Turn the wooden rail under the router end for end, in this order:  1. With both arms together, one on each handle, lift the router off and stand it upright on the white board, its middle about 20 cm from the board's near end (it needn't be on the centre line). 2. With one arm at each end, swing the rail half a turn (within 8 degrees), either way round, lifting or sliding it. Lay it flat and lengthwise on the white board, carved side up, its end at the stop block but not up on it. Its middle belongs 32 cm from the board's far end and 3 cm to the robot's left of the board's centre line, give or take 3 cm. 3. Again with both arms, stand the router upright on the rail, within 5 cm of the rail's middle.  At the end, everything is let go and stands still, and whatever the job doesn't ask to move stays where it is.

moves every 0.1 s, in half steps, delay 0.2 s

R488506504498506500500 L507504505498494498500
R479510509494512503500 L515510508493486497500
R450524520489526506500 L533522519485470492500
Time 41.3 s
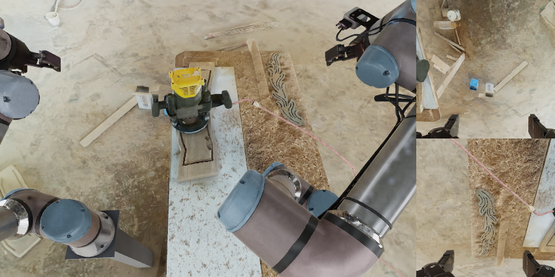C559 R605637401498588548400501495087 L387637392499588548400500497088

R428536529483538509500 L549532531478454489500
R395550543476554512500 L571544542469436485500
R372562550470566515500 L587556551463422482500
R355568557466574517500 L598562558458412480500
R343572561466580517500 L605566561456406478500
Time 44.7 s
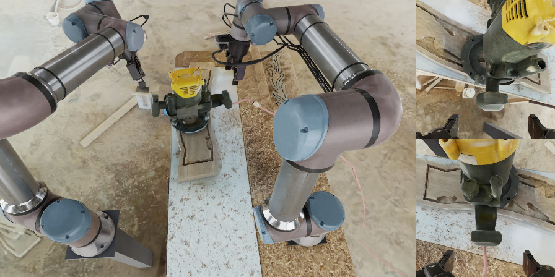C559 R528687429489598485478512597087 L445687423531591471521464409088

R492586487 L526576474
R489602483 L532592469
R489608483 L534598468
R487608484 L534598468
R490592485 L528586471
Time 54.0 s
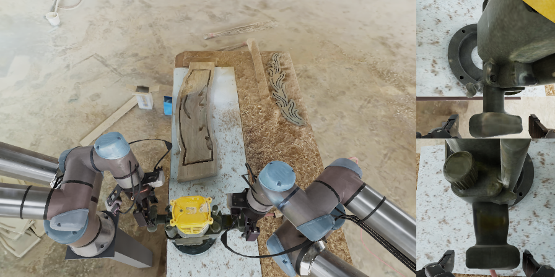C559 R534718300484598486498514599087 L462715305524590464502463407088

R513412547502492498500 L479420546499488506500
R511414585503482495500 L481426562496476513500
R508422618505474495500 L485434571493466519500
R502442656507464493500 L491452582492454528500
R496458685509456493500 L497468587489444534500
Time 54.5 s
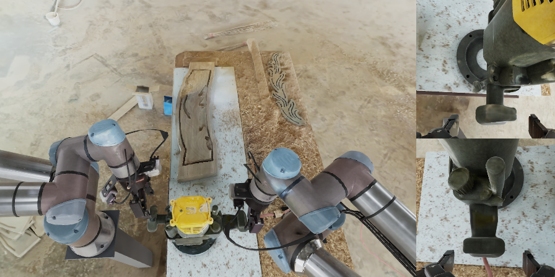C559 R535707306485598487495513599087 L460705310523591465508462408088

R488476706509448491500 L500480593488438538500
R478490720511442490500 L503486595488432540500
R466504726512436488500 L505490596488430540500
R457516729512432488500 L505492596488430540500
R447524731514428488500 L512496591488430540500
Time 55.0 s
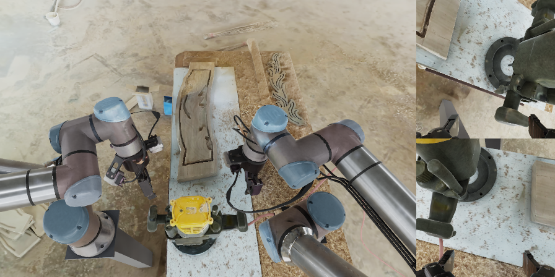C559 R534700333492599489472509596087 L460700323517592466540462417088

R441530732514426488500 L519500586488430540500
R437532732514424488500 L536508573486430541500
R437534732514422488500 L548514563486430541500
R435534733514422488500 L565520553486430543500
R435534733514422488500 L576526543488430542500
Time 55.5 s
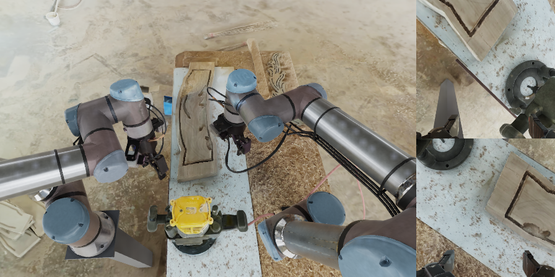C559 R526703368501600495439505579087 L463699336511593465574469440088

R435534733514422488500 L585528537488430542500
R435534733516422485500 L590530534488430542500
R435534733516424485500 L592532532488430540500
R435534731516424485500 L594532530488430540500
R435534731514424486500 L594532530488430540500
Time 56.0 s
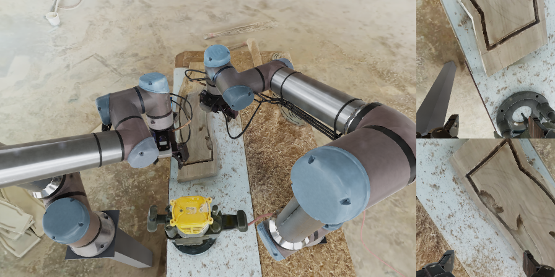C559 R516707403508600505413504549087 L474703343504592461595485474088

R435534731514424488500 L593532528488430540500
R435534731514422488500 L593532528486430541500
R437534732514422488500 L593532528486430541500
R437534732514422488500 L591534524486432541500
R437534732516424485500 L588536521488432540500
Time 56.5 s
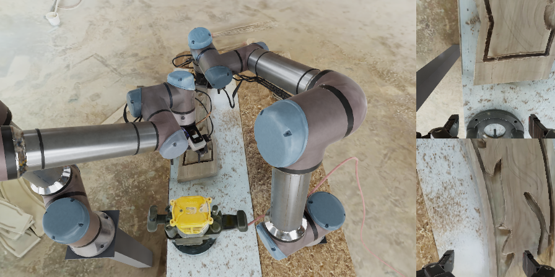C559 R506712438510598517401508512087 L488708348500590456599505510088

R438536728514426486500 L583542513488436538500
R440540724514428486500 L578546506489440536500
R444548711514432488500 L572552497491444534500
R448556700512436488500 L567554490491448532500
R454560675511446490500 L561554487492454528500
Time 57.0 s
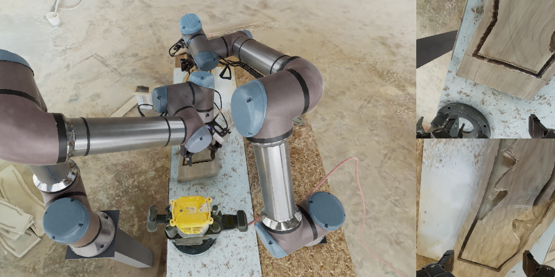C559 R495716472507596528405515474087 L501714351499587450587525542088

R461562652509452493500 L554550485492458526500
R472554618507464493500 L543542487493466519500
R480546590505472495500 L533532489494474515500
R489534558504482497500 L521522493496482511500
R495522535502490498500 L513512494497490507500
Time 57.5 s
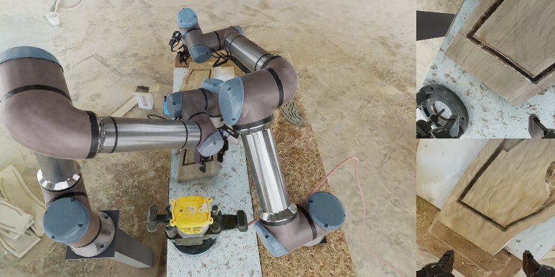C559 R488724498503594535416521450087 L510721349499584446570538560088

R499514518 L507506495499494504500
R501510508 L504504497
R503508504 L502502498
R502508502
R502506500
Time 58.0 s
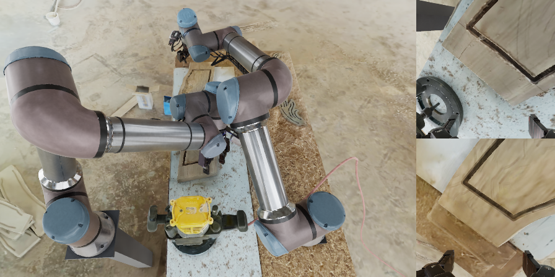C559 R487726503501593536419522445087 L512723349500584445565542563088

R502506500
hold
hold
hold
hold
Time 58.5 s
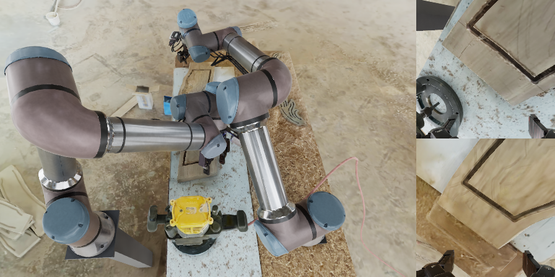C559 R487727504502593536420523445087 L513723348499584445565542563088

hold
R498504498 L500504500
R498508498 L500510500
R495520497 L502522500
R495532497 L502534500
R493544497500498500500 L502548500
R493552497 L502556500
R495554497 L500558500
R495552497 L500556498
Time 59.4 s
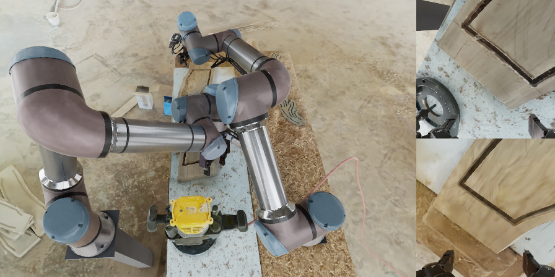C559 R487731503502593536420523445087 L513727349500584445565542563088

R496542499 L500546498
R496534499 L498536498
R496522499 L498524498
R496514499 L498514498
R498508498 L498508498
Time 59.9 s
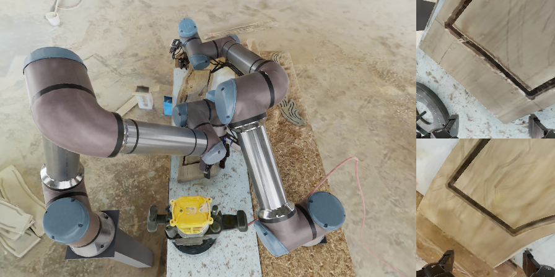C559 R487738503502593536420523444087 L513734349500584445565542563088

R498504498 L498506498
L500504500
hold
hold
hold
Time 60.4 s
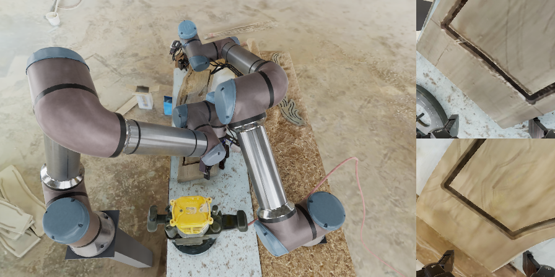C559 R487739503502593536420523444087 L513735348499584445565542563088

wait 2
R512498502500504500500 L487498494
R527498504500506502500 L474496488500504500500
R559498501500516502500 L446496478502514500500
R587494501500522502500 L422496470502522500500
R614492492500534500500 L392498466504534499500
R637494485498544500500 L369498464504544499500
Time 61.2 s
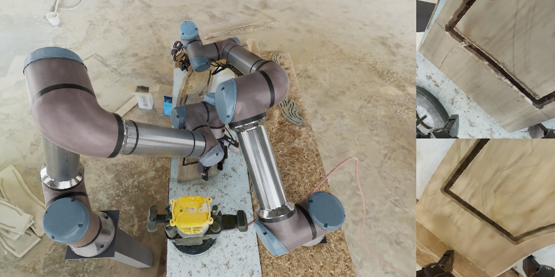C559 R489740503502594535419522446087 L510735347498584445566542562088

R658494473498554500500 L344500474504554499500
R673494465498562500500 L326500485504562499500
R680494450498566500500 L312500503504566499500
R685494439498570502500 L306500518504570497500
R682496423498572502500 L305500536504570497500
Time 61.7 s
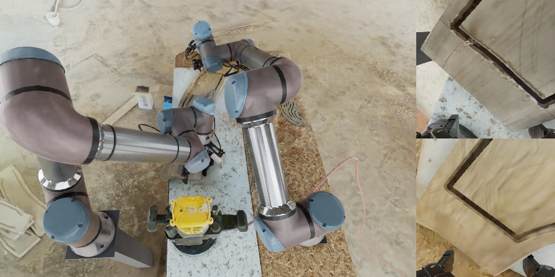C559 R509740500510594533408521466087 L491735343486585449579540546088

R678496409498572502500 L307500548504572497500
R670496395498572502500 L312500564502572498500
R664494383498572502500 L315498575502572498500
R654496371498572502500 L324500590502572498500
R646496362498572502500 L330500601502572498500
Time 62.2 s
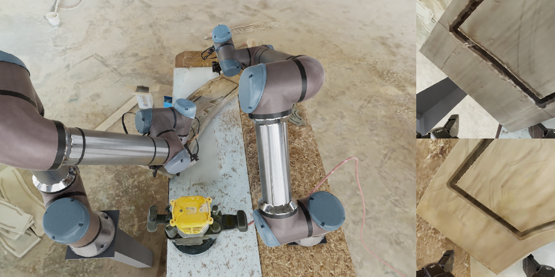C559 R536740488519595526402520501087 L462735348471586458591538515088

R634496350498572502500 L342500614502572498500
R623496341498572502500 L349500625502572498500
R609496331500572502500 L361500635502572498500
R600496324500572502500 L371500646501572496500
R587496316500572502500 L385500656501572496500
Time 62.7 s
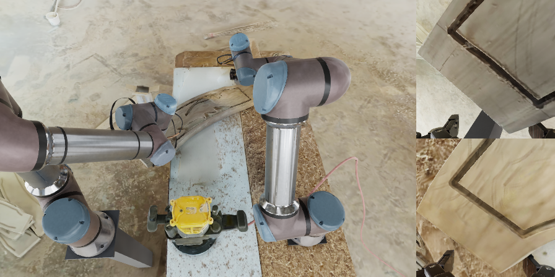C559 R557740467526595516409519536087 L438735364459587473591537480088

R576498312500572502500 L394500662501572496500
R559498307501572504500 L409500670502572498500
R546498303501572504500 L422500676502572498500
R531498299501572504500 L440498683502572498500
R517498299501572504500 L450498688501572496500
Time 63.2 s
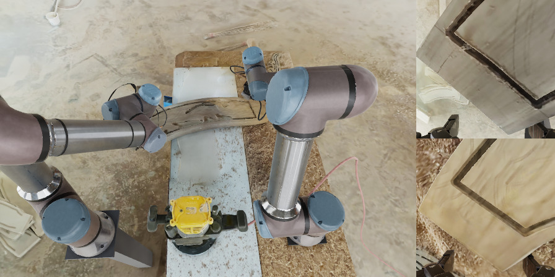C559 R570739439529596506428518567087 L421736387454588490578535448088

R503498299500572502500 L467498691501572496500
R489498299500572502500 L480500693499572496500
R475498301500572502500 L498500693499572496500
R461500304501572504500 L510500693500572498500
R446500308503572504500 L528500692500572498500
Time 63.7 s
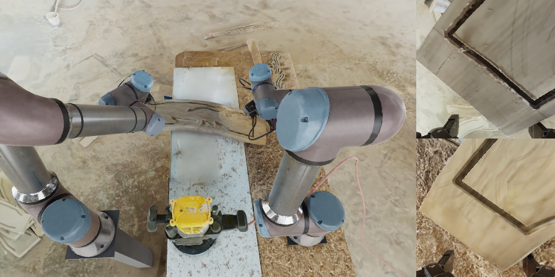C559 R572739409527596495458516589087 L414736415456590507554533423088

R434500312503572504500 L540500690500572498500
R419500318502572502500 L557500685500572498500
R408500324502572502500 L571500681499572496500
R395500334502572502500 L586500675497572496500
R386500342502572502500 L599500671497572496500
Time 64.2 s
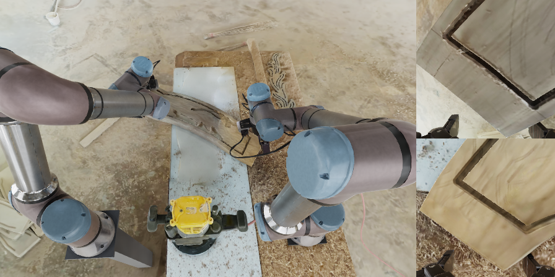C559 R563739380522597487493515599087 L419736443463590522522531408088

R376500353502572502500 L614498662497572496500
R367498361502572502500 L623498655498572498500
R357498375502570502500 L638500644498572498500
R348498384502570502500 L647500635498572498500
R339498402502570502500 L659500625498572498500
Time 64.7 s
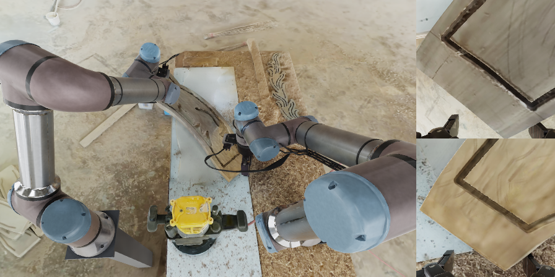C559 R545739357515597481530514594087 L434737469475591532487530405088

R333498417502572500500 L668500618498572498500
R335498439502568500500 L670500601498568498500
R337498455502566500500 L667500585496566499500
R356498472502556500500 L650500566496556499500
R372498485502550502500 L633500550498550500500
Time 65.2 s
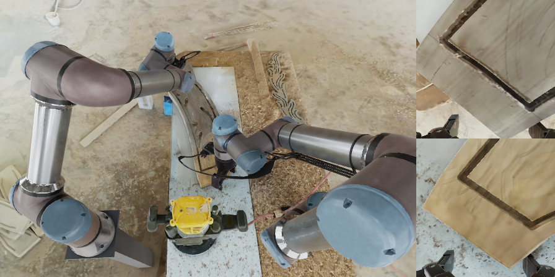C559 R522739343507597478562513578087 L458737487489592537454528416088

R400500495502538502500 L604500532498538500500
R424500504502530502500 L580502520498530500500
R450500506502518500500 L552500510500520500500
R470498505502512500500 L531500505500512500500
R483498505 L518500501500506500500
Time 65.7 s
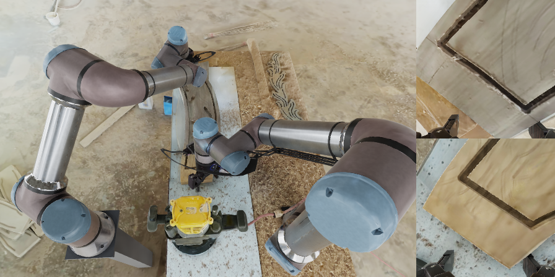C559 R504739341502598478579512561087 L476737495498593537435527429088

R490498504 L510500500
R494498503 L506500501
R496498503
hold
hold
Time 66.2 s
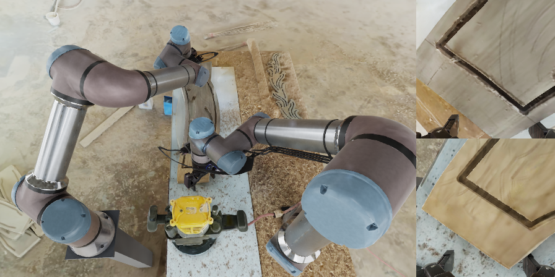C559 R502739341501598479581512558087 L479737495499593537433527431088

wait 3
R502494500 L498494500
R504486499 L496486499
R510470498 L489468496
R516454498500498500500 L484450490498498498500
R528440498500492502500 L475426468495494497500
R538428496501488504500 L467412442491490497500
R552424496503482506500 L459398403485484494500
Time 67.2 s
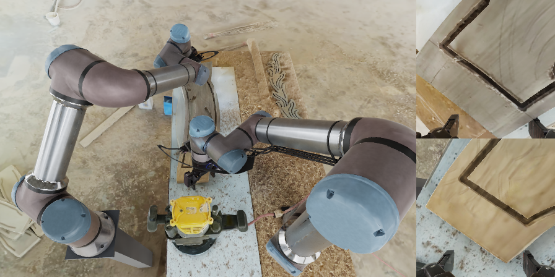C559 R502736341501598479581512558087 L479734495500593537433527431088

R562422496503476508500 L454390372479480493500
R572426495503472508500 L450392338474476492500
R578428496504468510500 L451396315472472490500
R580430496504466510500 L452412295470470490500
R582430495506464511500 L454426282470470490500
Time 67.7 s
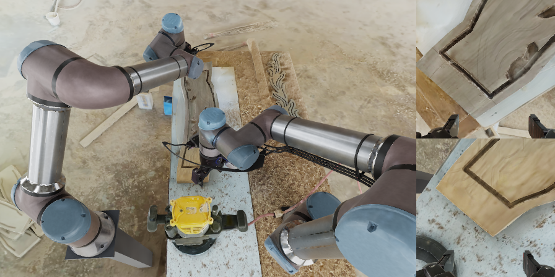C559 R509725341500598481574513565087 L473719480500596529439523424088

R582430495506464511500 L458440272470470490500
R582430495506464511500 L461452265470470490500
R582430493506464511500 L463458261470470490500
R582432491505464509500 L464464259470470490500
R576434480506462511500 L464466259468470491500
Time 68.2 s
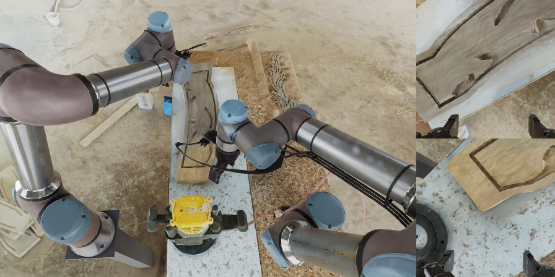C559 R521713341497599483560515578087 L467708447502599514453513413088

R570438471506460511500 L464468259468470491500
R560442454506458511500 L464468259468470491500
R551448439504458514500 L464468259470470490500
R543452424504456514500 L466468258470470490500
R537454415504456514500 L466468258470470490500
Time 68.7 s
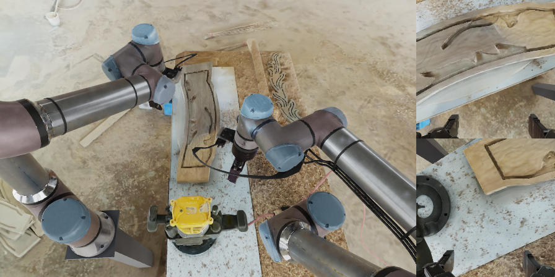C559 R532703338494599486542515589087 L463703411506600498467500406088

R533456410506456513500 L466468258470470490500
R530460408506456513500 L466468258470470490500
R524468409506460513500 L464470259470470490500
R521474412506464511500 L464470259468470491500
R511484415504470510500 L469474264470472492500
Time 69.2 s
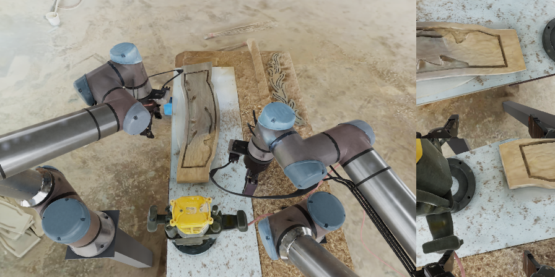C559 R537696326490599487520515597087 L458697375512598484482486403088

R505494416503476508500 L474480269470472492500
R499502417501480506500 L484490282475476494500
R498506419501484504500 L492498293477478494500
R495510426501488504500 L500506316481482495500
R495510432501490504500 L505510337483484495500
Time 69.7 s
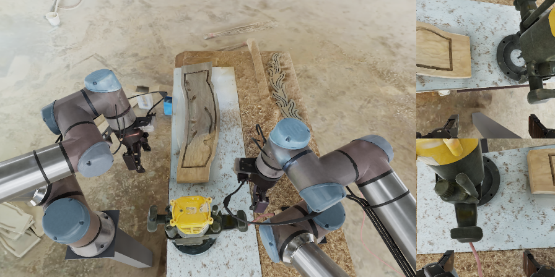C559 R539693314487598488504513599087 L455693339520594472495473404088

R495510444500492502500 L506512371487488496500
R497508456500492502500 L505512402491492497500
R497506470 L502508437494494499500
R499504482 L500506464
R500504490 L499504482
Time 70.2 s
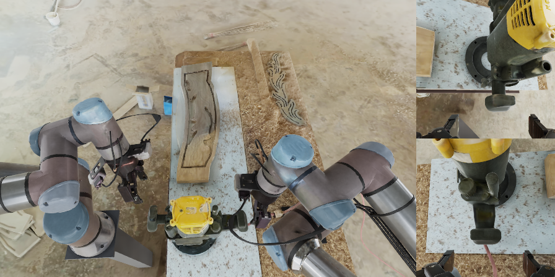C559 R538694305486598488499512599087 L456694316524591466501465406088

R501502494 L499504492
R501502496 L499504496
R501502496
hold
hold
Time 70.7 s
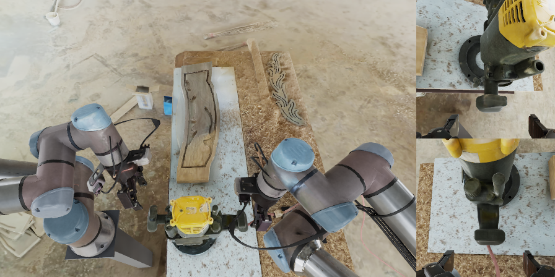C559 R538694303486598488497512599087 L456694313525590465502464407088

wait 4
R496510503 L502506498
R494518503 L503516493
R488540504500498500500 L506536485500498500500
R484560504 L508554476
R482582501500496500500 L513576468500496500500
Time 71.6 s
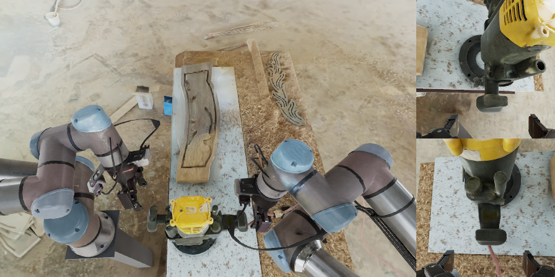C559 R538696303486598487497512599087 L456696312525591466503464407088

R480598499500494500500 L517590463500494500500
R481602495 L520594462
R483602493 L522594462
R487590492 L519582469
R489576492 L518570473
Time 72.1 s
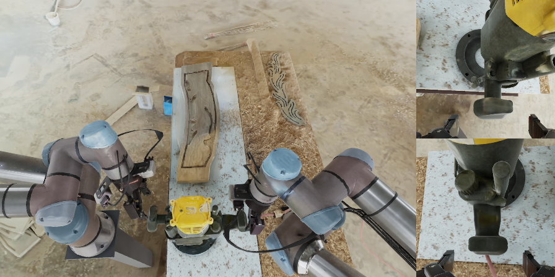C559 R535708303487598487495512599087 L458707308526591466505464407088

R491556493 L513550480
R493540495 L508536487
R495524497 L505522491
R498514498 L503512495
R498506500 L502506498
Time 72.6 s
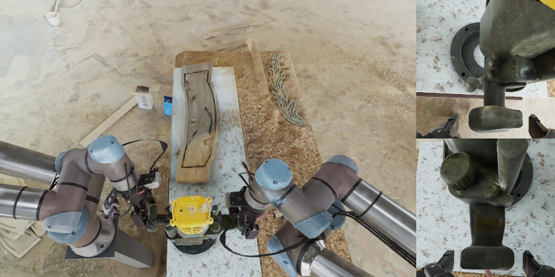C559 R534718302487598487494512599087 L460716304526591466505464407088

hold
hold
hold
hold
R500500500500500500460 L500500500500500500460
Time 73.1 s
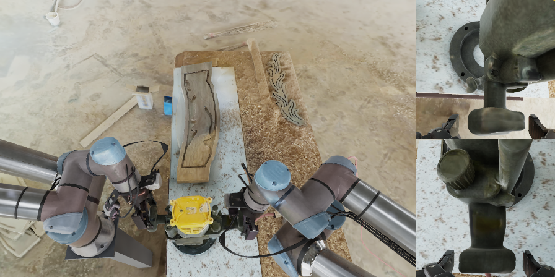C559 R533719301487598487494512599087 L461717304526591466505464407088

R500500500500500500460 L500500500500500500460
R500500500500500500460 L500500500500500500460
hold
R500500500500500500460 L500500500500500500460
R500500500500500500460 L500500500500500500460
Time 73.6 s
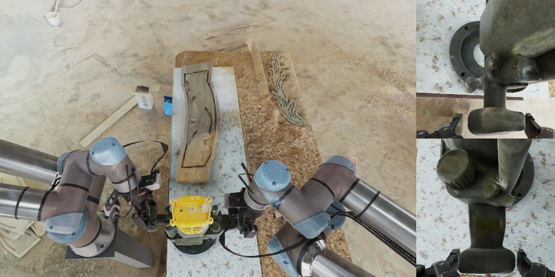C559 R533719302487598487494512599069 L461717304526591466505464407072

R500500500500500500460 L500500500500500500460
R500500500500500500460 L500500500500500500460
R500496500 L500496500500500500460
R500492500 L500492500
R500482500 L498482500
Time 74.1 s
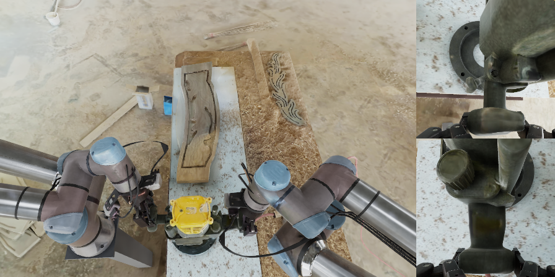C559 R533719302487598487494512599063 L461717304526591466505464407061

R498474500 L500474500
R498456500 L504454499
R496440501 L506434499
R496424501 L508418499
R494402501 L510408498
R494406503 L510414498
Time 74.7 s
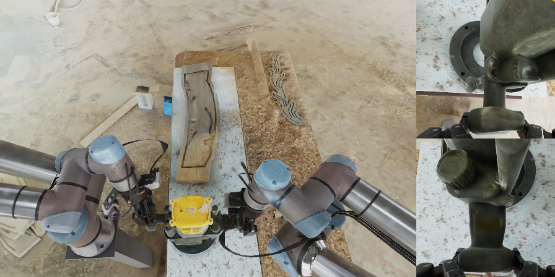C559 R533717301487598486494513599063 L460714304525591467506464407061

R492416503 L508420499
R492440503 L508440499
R494458501 L506456499
R496474501 L506468499
R496482501 L504478499
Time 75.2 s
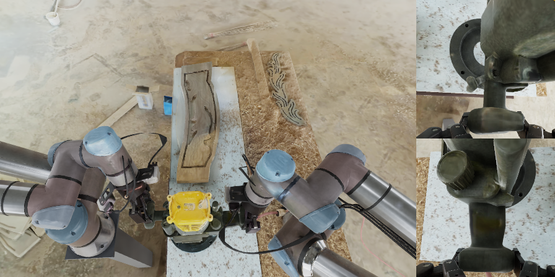C559 R533706301488598486495513599063 L460704304524591467506464407061

R496488501 L504482499
R496492503 L504486499
R498492502 L504488499
R498494502 L504488499
R498494500 L504490497
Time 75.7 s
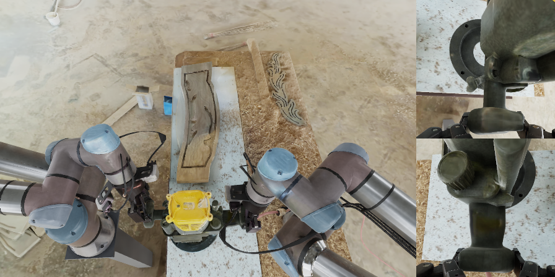C559 R533704301488598487495513599063 L460702304525591467506464407061

R498496500 L504492497
L504494497
L504494497
L504496497
R500498510 L503496508
R501498518 L502496516
R500498538 L502496536
R503500556 L502496554
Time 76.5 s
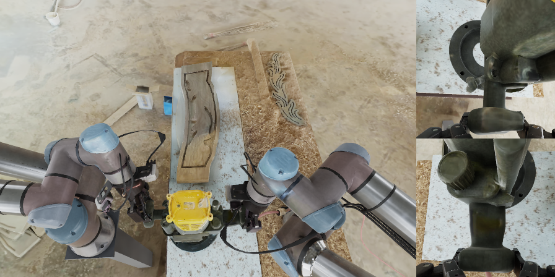C559 R533703302487598487494513599063 L460701304525591467506464407061

R503500585 L503496583
R504502607 L502496605
R506502629 L504496627
R508502644 L506498643
R508502657 L506498653
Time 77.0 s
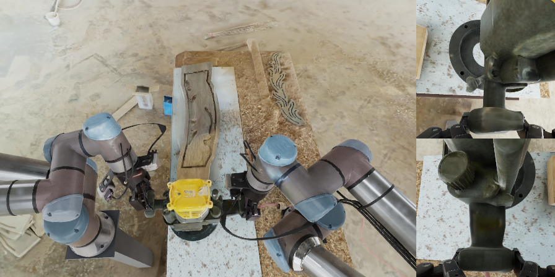C559 R533703311486598487494512599063 L460701314525591467506464407061

R509502663498500500490 L507498661
R508502671 L506498669496500499490
R509502677 L507498675
R508504683 L506498681
R509504689 L507500687
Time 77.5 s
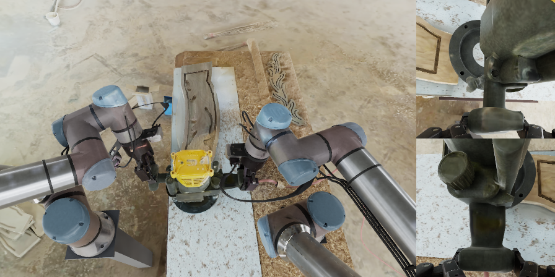C559 R534703334486598486494513599063 L461701337525591466506464407061

R508504695498500500490 L506500693
R507504699 L506500697
R508504705 L505500704
R507504711 L506500710498502500490
R507506715 L507502715
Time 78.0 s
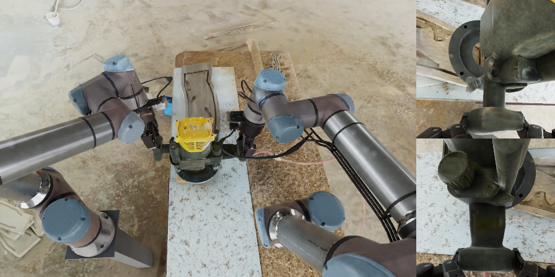C559 R535702363486598485494514599063 L462701365526590465506463407061

R508506719498502500490 L508502717
R507508713 L507504711
R506510708 L508506705498500500490
R505514687 L507510685
R504518669 L506514667
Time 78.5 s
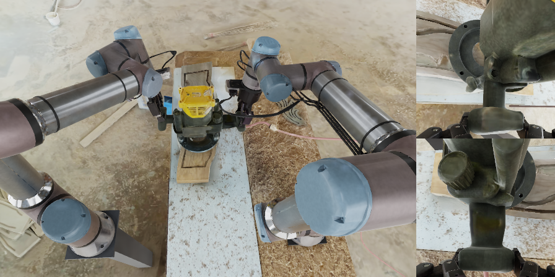C559 R536703395486598485494515599063 L463700397525590465506462408061

R503524637 L505520635
R503528613 L505526611
R503532585 L505528582
R502532562 L503530560
R501530542 L504526540
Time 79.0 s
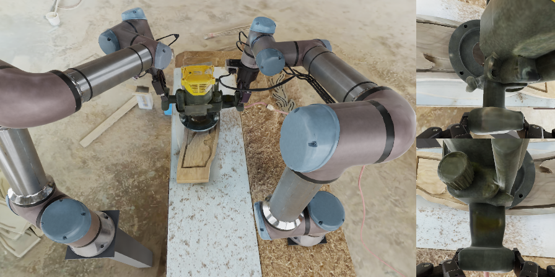C559 R537705419486598484495515599063 L464703421525590464506462408061

R500526528 L504524526
R500522516 L502518514
R502516510 L503514508
R501512506 L503508504
R501508504 L502504502
